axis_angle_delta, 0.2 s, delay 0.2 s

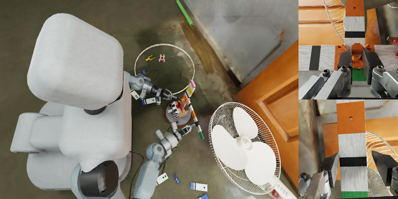R 440 50 313, 85 53 -7, 7 0 100, 50. L 360 198 311, 90 -44 0, 0 0 -100, 14. Camera 159 -190 1290, 1 38 -93, 100 -3 0

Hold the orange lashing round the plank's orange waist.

right position: 0.0 0.2 -0.1; rotation: 0.04 -0.13 0.99 3.7; gripper: 5.2
left position: 0.0 0.0 0.0; gripper: 0.0
